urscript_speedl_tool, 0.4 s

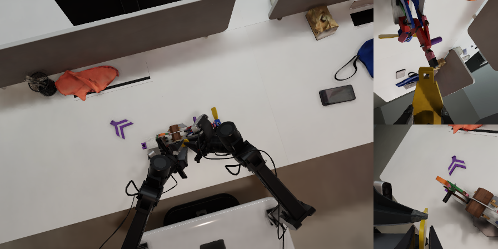R 6 1025 104, -84 53 11, 45 58 68, 15. L -12 1031 97, 45 58 67, -48 -47 74, 27. Camera 1353, 0 99 16, 100 0 0

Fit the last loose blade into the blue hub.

speedl(in_tool([0.000, 0.000, 0.000, 0.00, 0.00, 0.00]), a=5) # right
rq_move(216) # right
speedl(in_tool([0.000, 0.000, 0.000, 0.00, 0.00, 0.00]), a=5) # left
rq_move(255) # left
